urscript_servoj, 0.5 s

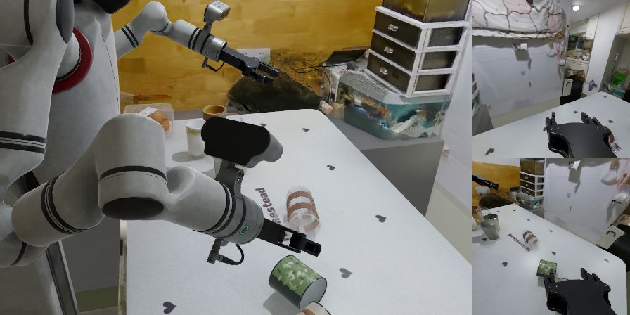R joints -11 102 -49 -111 -102 -94 122, 307 -322 217, 62 41 -67, 63 -77 12, 63. L joints 3 -112 68 111 110 63 -139, 435 229 274, 81 -44 -37, -47 -88 3, 63. Camera 122 -790 634, 19 85 -49, 98 -21 0
servoj([-0.1881, 1.7805, -0.8528, -1.9431, -1.7847, -1.6418, 2.1365]) # right
rq_move(0) # right
servoj([0.0599, -1.9563, 1.1855, 1.9452, 1.9201, 1.0917, -2.4309]) # left
rq_move(0) # left

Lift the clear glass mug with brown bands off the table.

servoj([0.0220, 1.8011, -1.0716, -1.9053, -1.9859, -1.6057, 2.1236]) # right
servoj([-0.0514, -1.8809, 1.2669, 2.0082, 1.9802, 1.1885, -2.6277]) # left
